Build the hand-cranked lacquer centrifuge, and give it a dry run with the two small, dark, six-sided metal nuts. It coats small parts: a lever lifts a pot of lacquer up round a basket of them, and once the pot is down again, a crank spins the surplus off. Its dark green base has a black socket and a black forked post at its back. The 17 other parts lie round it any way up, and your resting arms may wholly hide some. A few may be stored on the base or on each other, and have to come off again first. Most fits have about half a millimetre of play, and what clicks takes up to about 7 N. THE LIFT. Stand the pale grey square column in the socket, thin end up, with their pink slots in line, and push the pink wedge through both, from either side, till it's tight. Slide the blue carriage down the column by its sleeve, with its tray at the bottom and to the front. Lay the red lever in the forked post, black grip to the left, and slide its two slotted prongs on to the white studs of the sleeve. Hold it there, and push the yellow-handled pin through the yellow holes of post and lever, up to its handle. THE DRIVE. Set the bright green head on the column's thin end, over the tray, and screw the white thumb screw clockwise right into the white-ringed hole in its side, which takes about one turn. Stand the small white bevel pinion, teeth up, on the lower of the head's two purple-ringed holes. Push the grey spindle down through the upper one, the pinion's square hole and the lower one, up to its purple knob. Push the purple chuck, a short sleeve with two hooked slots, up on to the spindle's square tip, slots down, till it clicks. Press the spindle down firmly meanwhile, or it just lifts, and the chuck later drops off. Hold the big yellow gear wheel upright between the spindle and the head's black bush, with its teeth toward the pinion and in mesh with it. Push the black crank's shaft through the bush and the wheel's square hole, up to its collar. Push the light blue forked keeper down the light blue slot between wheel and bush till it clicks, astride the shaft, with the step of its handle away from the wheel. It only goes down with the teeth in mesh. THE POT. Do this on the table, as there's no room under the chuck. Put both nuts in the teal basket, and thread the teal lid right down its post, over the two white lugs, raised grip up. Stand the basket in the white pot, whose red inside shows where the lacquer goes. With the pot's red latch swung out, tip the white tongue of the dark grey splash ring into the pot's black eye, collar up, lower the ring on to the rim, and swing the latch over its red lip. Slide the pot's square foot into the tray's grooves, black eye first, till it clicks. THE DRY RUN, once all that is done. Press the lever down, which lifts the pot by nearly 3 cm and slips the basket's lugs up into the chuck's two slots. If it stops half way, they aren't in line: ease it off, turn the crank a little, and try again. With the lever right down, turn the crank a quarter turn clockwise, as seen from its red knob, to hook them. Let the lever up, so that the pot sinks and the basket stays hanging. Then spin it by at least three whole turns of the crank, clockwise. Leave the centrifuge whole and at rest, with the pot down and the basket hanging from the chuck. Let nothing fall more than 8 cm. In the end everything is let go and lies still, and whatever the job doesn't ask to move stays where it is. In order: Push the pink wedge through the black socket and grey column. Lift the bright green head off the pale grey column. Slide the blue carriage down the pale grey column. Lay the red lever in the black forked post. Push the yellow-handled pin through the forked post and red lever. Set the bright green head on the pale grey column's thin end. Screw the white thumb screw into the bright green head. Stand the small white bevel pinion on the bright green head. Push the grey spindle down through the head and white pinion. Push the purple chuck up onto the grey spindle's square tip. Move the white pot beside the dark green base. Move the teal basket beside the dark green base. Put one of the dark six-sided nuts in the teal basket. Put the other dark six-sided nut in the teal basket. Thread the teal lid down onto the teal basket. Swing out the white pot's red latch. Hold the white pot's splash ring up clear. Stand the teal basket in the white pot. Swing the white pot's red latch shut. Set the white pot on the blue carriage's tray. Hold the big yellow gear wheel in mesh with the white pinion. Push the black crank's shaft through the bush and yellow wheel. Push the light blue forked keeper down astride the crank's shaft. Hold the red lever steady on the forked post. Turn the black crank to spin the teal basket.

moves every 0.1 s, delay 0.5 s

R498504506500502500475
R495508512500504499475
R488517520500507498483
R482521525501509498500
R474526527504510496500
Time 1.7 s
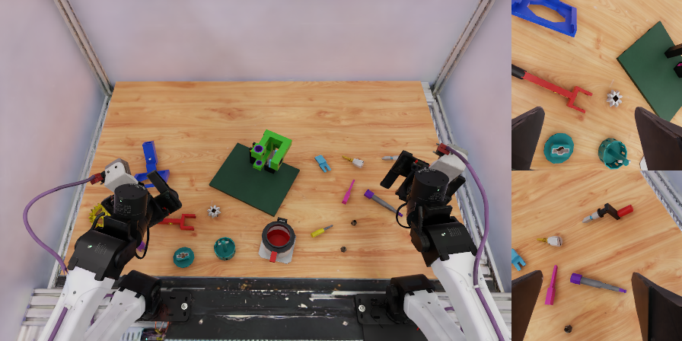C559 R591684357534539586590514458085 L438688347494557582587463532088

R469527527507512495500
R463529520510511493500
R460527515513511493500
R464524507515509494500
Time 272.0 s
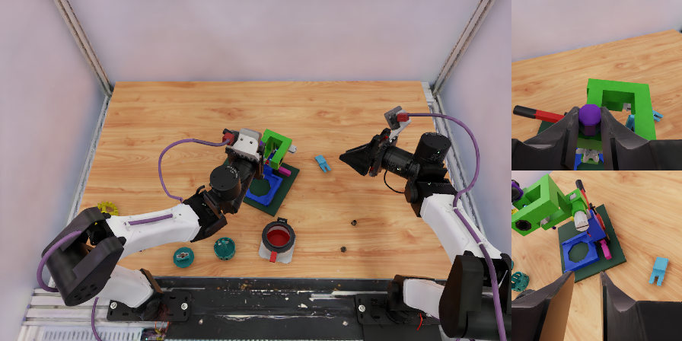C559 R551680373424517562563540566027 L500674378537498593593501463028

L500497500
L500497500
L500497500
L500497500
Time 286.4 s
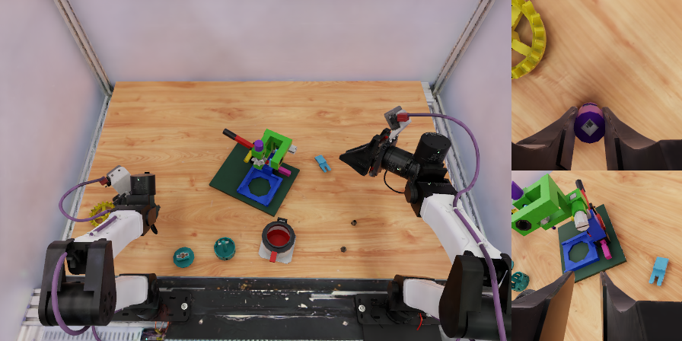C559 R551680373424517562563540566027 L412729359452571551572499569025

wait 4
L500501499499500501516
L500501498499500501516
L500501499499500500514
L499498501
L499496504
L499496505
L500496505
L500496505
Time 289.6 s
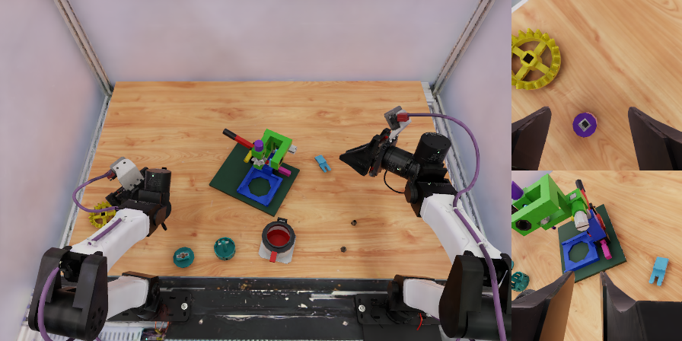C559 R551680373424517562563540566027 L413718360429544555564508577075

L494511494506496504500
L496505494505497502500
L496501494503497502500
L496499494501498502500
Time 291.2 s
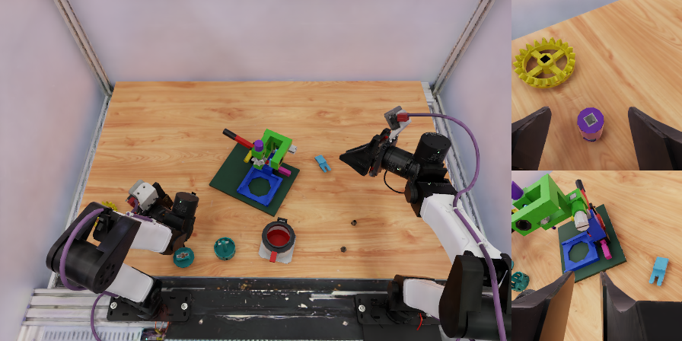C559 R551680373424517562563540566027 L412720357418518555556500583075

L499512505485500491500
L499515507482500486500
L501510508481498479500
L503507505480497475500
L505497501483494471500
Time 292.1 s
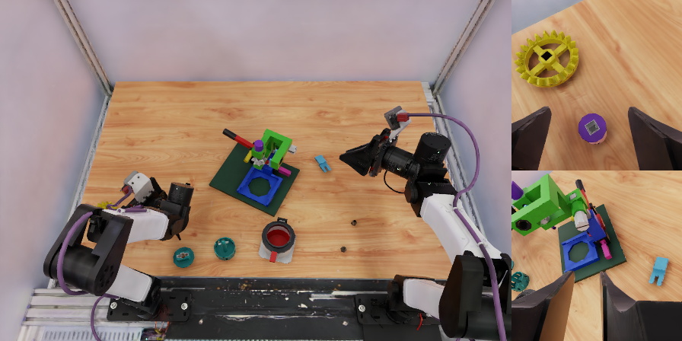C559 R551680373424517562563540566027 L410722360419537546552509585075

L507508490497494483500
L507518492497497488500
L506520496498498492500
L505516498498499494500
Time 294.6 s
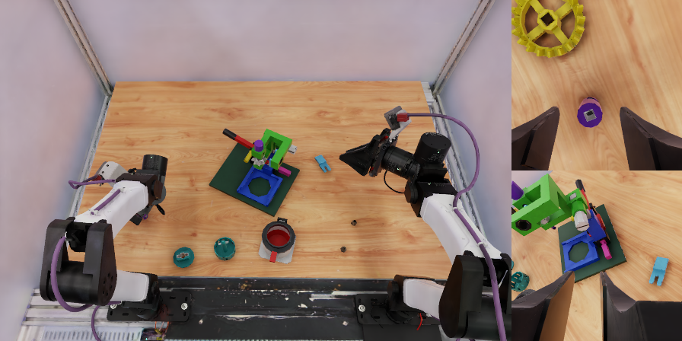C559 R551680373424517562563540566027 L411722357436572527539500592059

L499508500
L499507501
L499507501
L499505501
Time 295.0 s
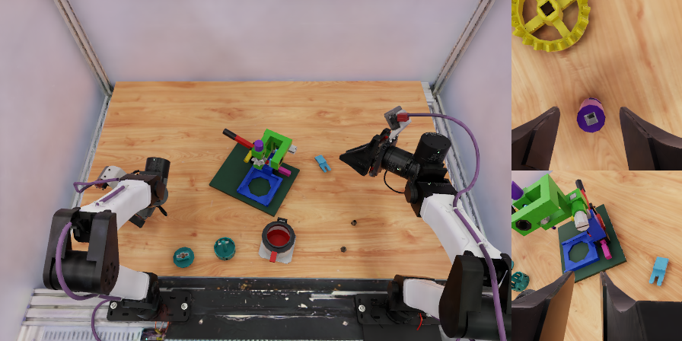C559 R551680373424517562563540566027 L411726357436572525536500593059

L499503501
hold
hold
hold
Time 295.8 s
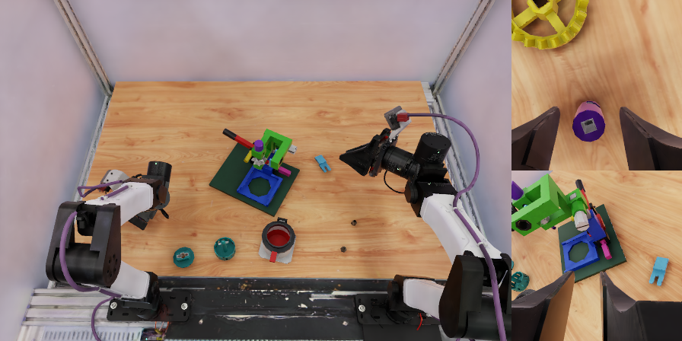C559 R551680373424517562563540566027 L412729358436572526536499593059

L498499499
hold
L499499499500500500460
L500499500500500500460
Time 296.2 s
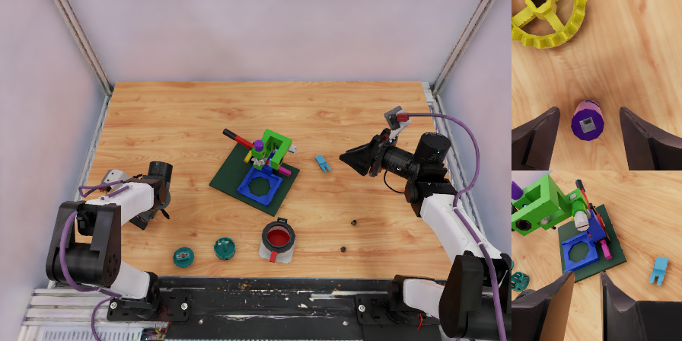C559 R551680373424517562563540566027 L412729357435571526536500593059

L500500500500500500463
L500499500500500500485
L500499500500500500486
L500499500500500500486
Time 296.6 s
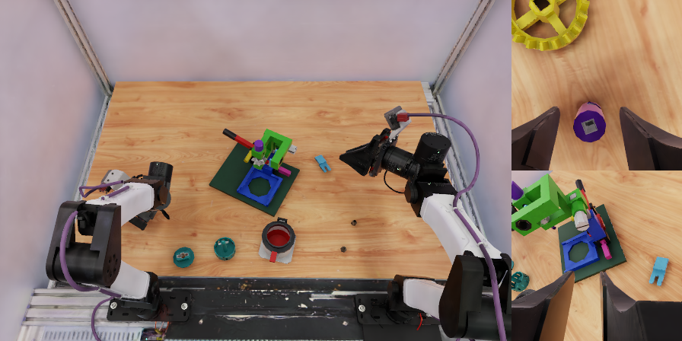C559 R551680373424517562563540566027 L411729357434571526536500593036

hold
hold
hold
hold
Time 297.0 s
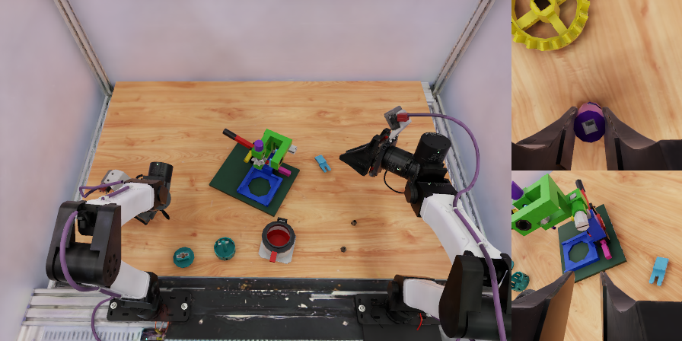C559 R551680373424517562563540566027 L411729357434571525536500593025

L500489499499500500490
L500478498498500500490
L505469507498508496490
L510464518499515492490
L514475529498530490490
L516489535495542489490
L513496541497550493490
L512493548502554497490
L509490549508552502490
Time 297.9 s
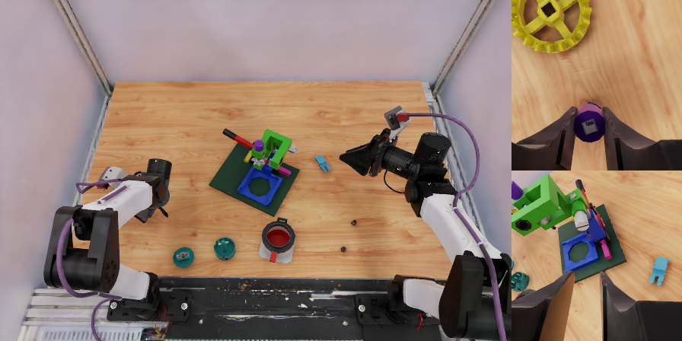C559 R551680373424517562563540566027 L412722359436571528540500592025

L507489547511548506490
L505500537511536505490
L504509530511525504490
L505515521508516501490
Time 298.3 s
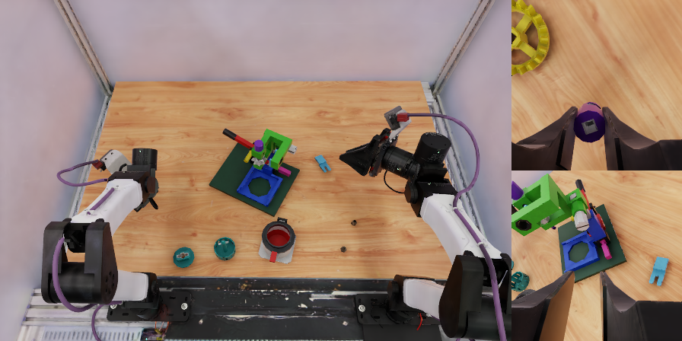C559 R551680373424517562563540566027 L413720368456577545572501569025

L506516516506511499490
L505505517506508499490
L504497517507506498490
L504495515507505498490
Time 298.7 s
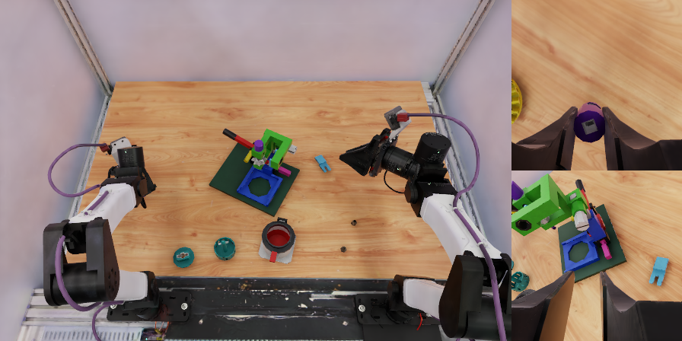C559 R551680373424517562563540566027 L413722374467574559588502547025

L505495513506505498490
L505496512505505498490
L505496510505505498490
L504497509504504498490
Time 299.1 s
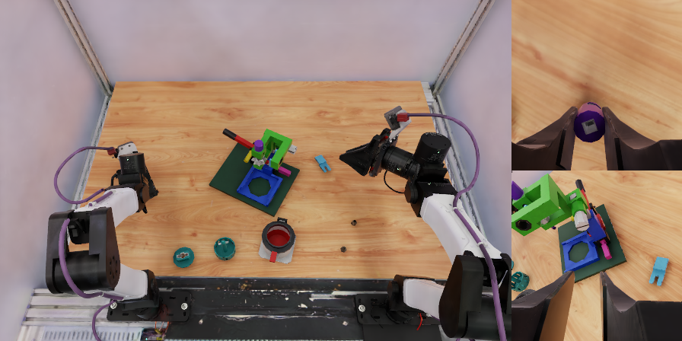C559 R551680373424517562563540566027 L413727374470574561591503542025

L503498506503502498490
L502499503
hold
hold
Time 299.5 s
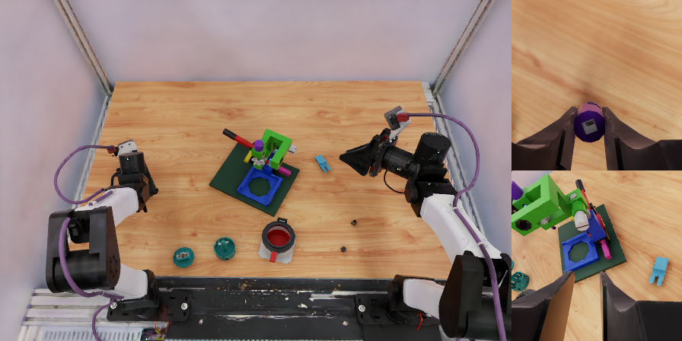C559 R551680373424517562563540566027 L413726376471572563591502541025

hold
hold
hold
hold
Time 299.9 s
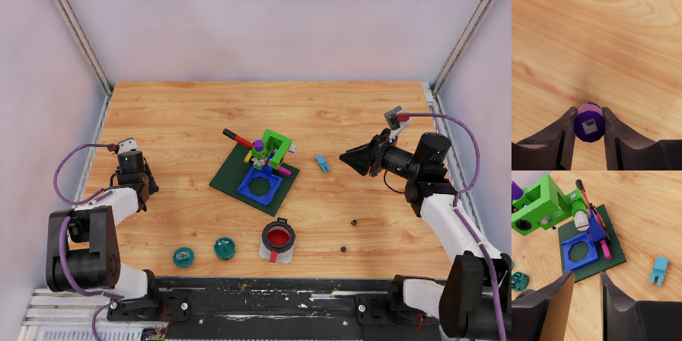C559 R551680373424517562563540566027 L414725378473571566592499539025

hold
L499504499
L500507499
L500508500
L500508501
L500506503
L500505503
L500502504
L500500503
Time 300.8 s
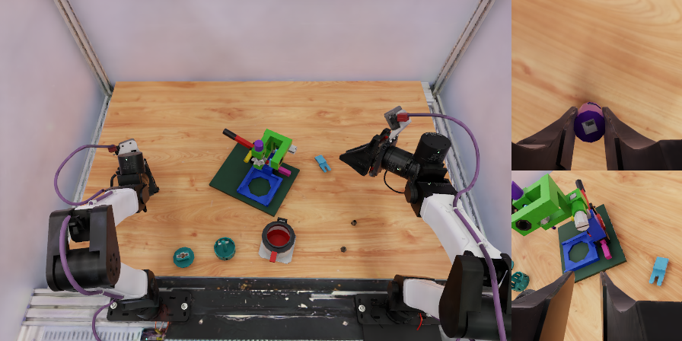C559 R551680373424517562563540566027 L414728377474572564592499538025

hold
hold
hold
L500500501500500500516
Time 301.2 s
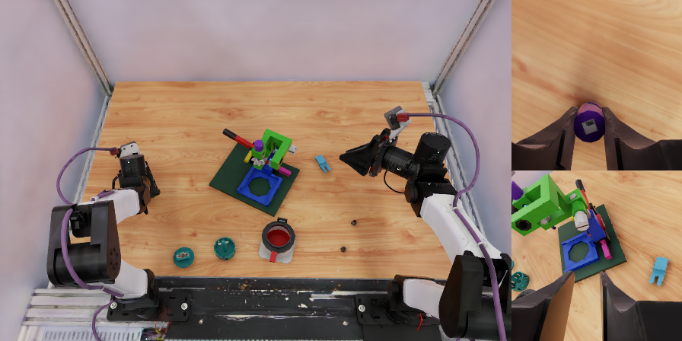C559 R551680373424517562563540566027 L414729377474571565592499538025

L500500501500500500516
L500500501500500500514
hold
hold
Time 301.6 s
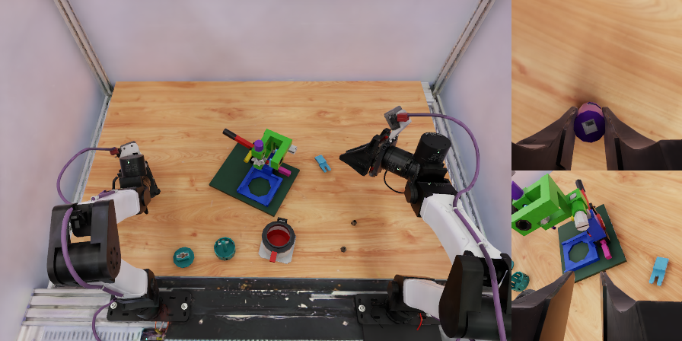C559 R551680373424517562563540566027 L414729377474571565592499538025

hold
hold
hold
hold
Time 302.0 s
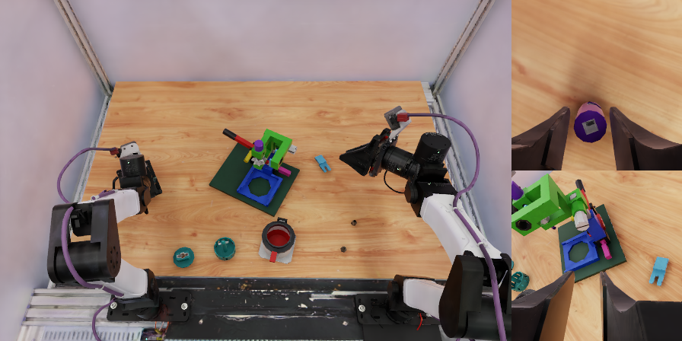C559 R551680373424517562563540566027 L414730377474571565592499538040

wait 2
L500491500499500500536
L501483498498500500536
L494466503502497504526
L488450507507493508500
L484456513514485516500
L481470514517478523500
L487485508521473525500
L487490502525468525500
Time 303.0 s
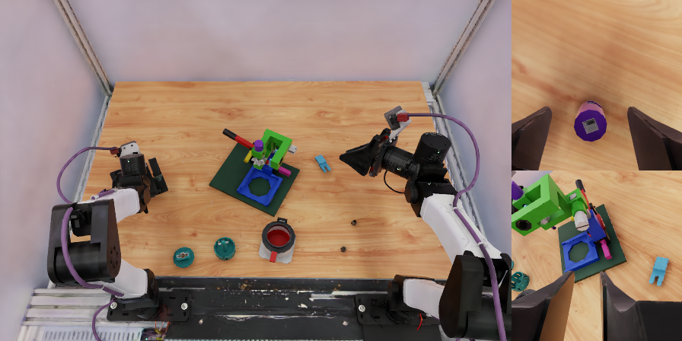C559 R551680373424517562563540566027 L414725378473571565592500539076

L488486490529466522500
L490476487533466519500
L494475483533470514500
L497479480531474509500
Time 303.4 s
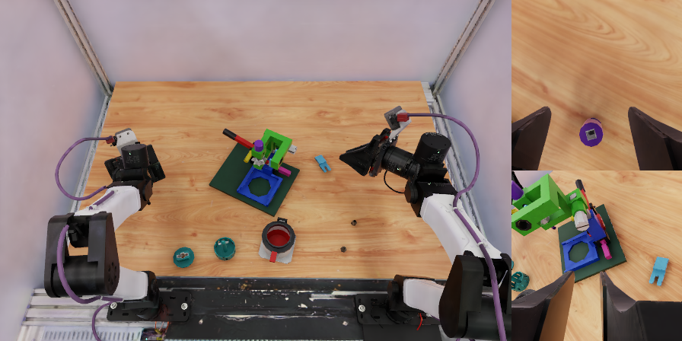C559 R551680373424517562563540566027 L412718383452553570585510552076

L496492483523481505500
L496503486515486503500
L495507491509491502500
L496509492505494501500
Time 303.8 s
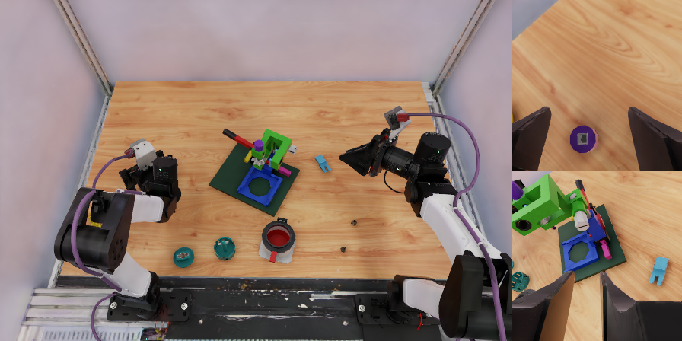C559 R551680373424517562563540566027 L413718380429526565569510572076

L496504493503496501500
L497501494502497501500
L498500494501497501500
L498501493499497501500
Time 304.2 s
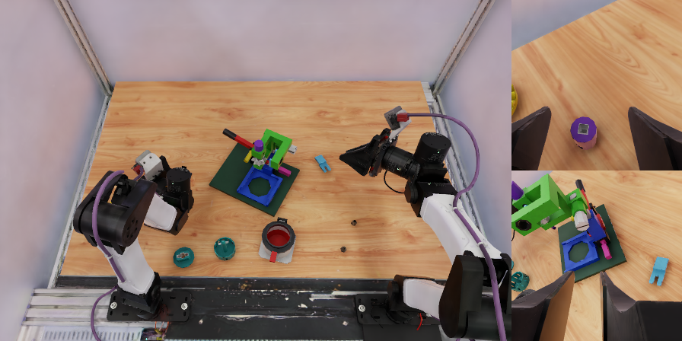C559 R551680373424517562563540566027 L413719378422516560561502579076

L498502493498497502500
L498502493498498502500
L498502493497498502500
L499503495497499501500
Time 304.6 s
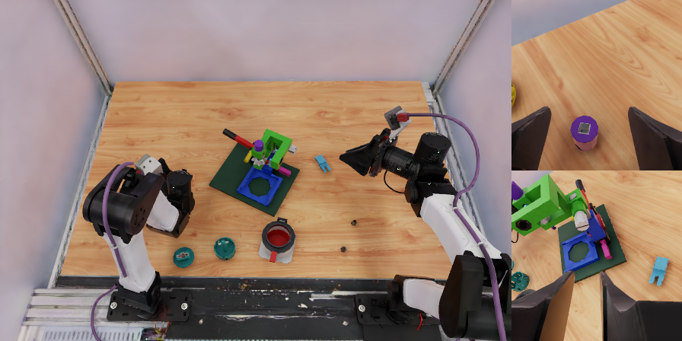C559 R551680373424517562563540566027 L412720378421514560560498580076

L499502497
L500501498
hold
hold
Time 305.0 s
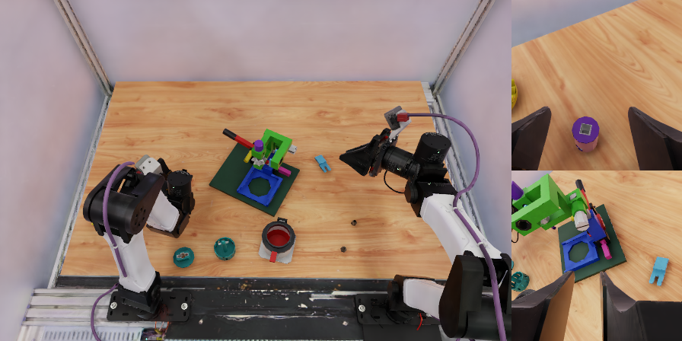C559 R551680373424517562563540566027 L412720377420513558559499581076

L500498501
L500497501
L500497502
L500498501
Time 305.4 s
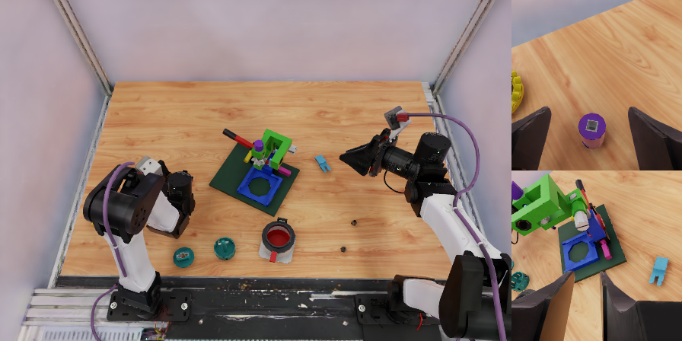C559 R551680373424517562563540566027 L412721376419514557558502581076

hold
hold
hold
L501501507495506498500
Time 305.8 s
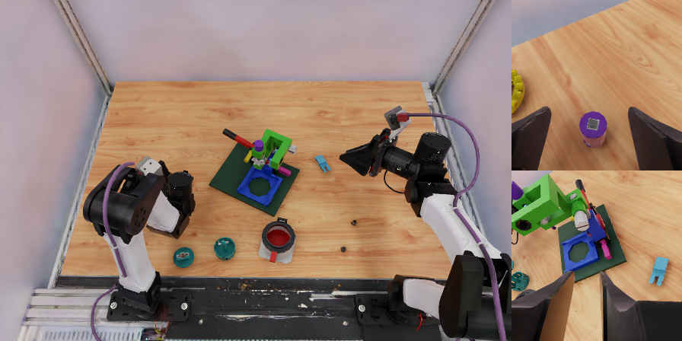C559 R551680373424517562563540566027 L412720376419514557558502581076

L503503514490513497500
L505501519485522493500
L506500521480528491500
L508496516478533488500
L512493511477537487500
L516494502478537486500
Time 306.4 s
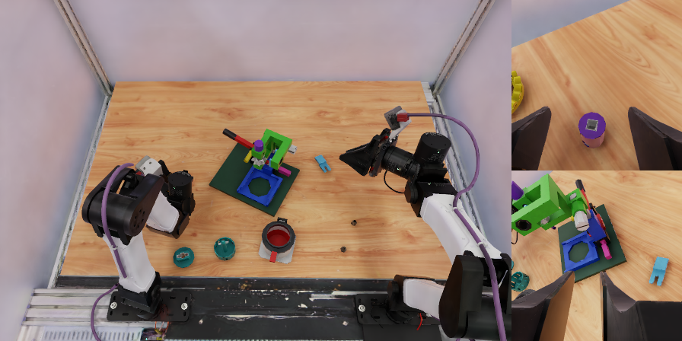C559 R551680373424517562563540566027 L412720378423517561562502578076

L519496494480536487500
L518507492485529490500
L513514492490522493500
L511522497492515496500
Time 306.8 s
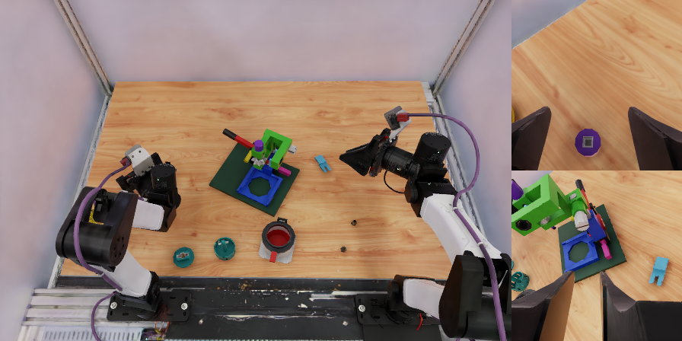C559 R551680373424517562563540566027 L410714381441533574579502562076

L509526498493510498500
L508520500496507499500
L506512502498505500500
L504502505501504500500
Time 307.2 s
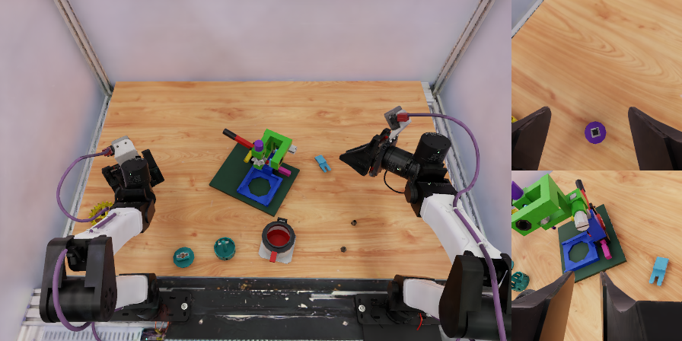C559 R551680373424517562563540566027 L412712378461546580590499544076

L503497508502504500500
L503497508503504500500
L503497508502504501500
L502497507502503501500
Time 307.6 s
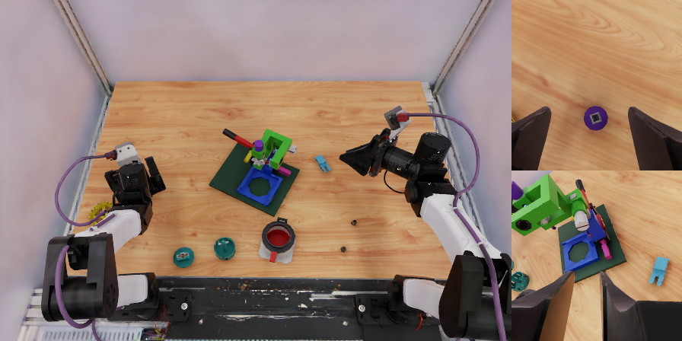C559 R551680373424517562563540566027 L413719376465552578592500540076

L500499505
L500498503
L499498502
L499498501
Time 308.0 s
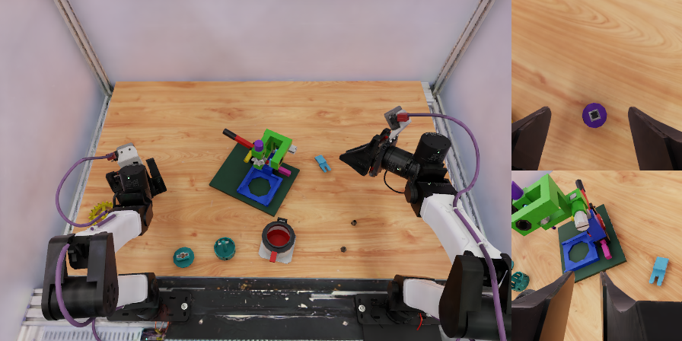C559 R551680373424517562563540566027 L414718377467551579592500538076

hold
hold
hold
L499504500500500500483
